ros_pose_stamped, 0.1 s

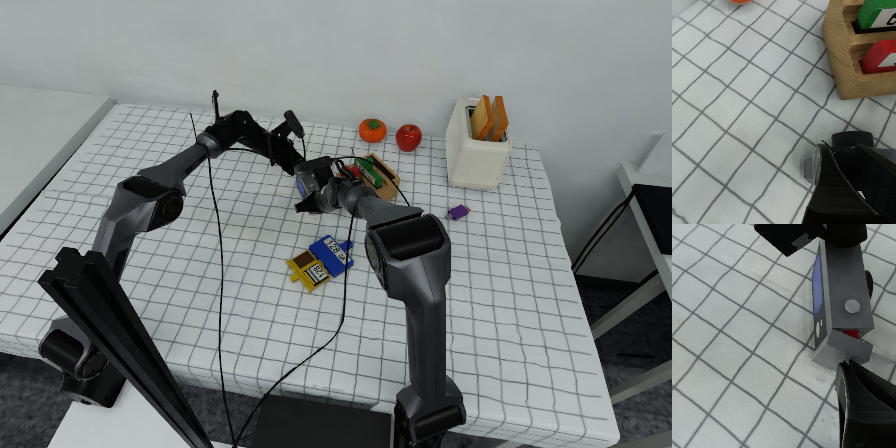R 451 -33 67, 51 36 -78, 55 -83 -3, 0. L 559 29 84, 35 -54 -76, -84 -54 1, 20. Camera -158 -172 766, 61 9 -78, 16 -99 1
right_pose: {position: {x: 0.4513, y: -0.0335, z: 0.0674}, orientation: {x: -0.904, y: -0.268, z: -0.314, w: 0.107}}
right_gripper: {position: 0.0000}
left_pose: {position: {x: 0.5592, y: 0.0295, z: 0.0844}, orientation: {x: 0.825, y: -0.448, z: 0.301, w: 0.167}}
left_gripper: {position: 0.0198}

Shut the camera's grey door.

right_pose: {position: {x: 0.4685, y: -0.0351, z: 0.0685}, orientation: {x: -0.904, y: -0.262, z: -0.321, w: 0.109}}
left_pose: {position: {x: 0.5595, y: 0.0298, z: 0.0844}, orientation: {x: 0.825, y: -0.448, z: 0.301, w: 0.167}}
left_gripper: {position: 0.0000}
